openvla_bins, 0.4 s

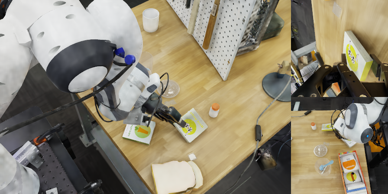R 118 96 1036, 74 57 37, -47 4 88, 43. Camera 944, 0 -58 -81

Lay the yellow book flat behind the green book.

126 130 135 128 128 128 123
